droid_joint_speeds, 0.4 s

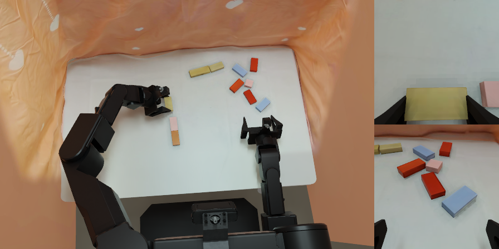R joints 5 6 0 -106 -5 -1 32, 437 -228 55, 93 0 -37, 0 -100 1, 99. L joints 60 -26 -75 46 36 -60 -8, 533 110 29, 6 -70 -71, -100 -8 -1, 56. Camera 79 51 1198, 30 -1 -95, -7 -100 -1

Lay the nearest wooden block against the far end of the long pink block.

[0.00, 0.00, 0.00, 0.00, 0.00, 0.00, 0.00, 0.01, 0.00, 0.00, 0.00, 0.00, 0.00, 0.00, 0.00, 0.55]
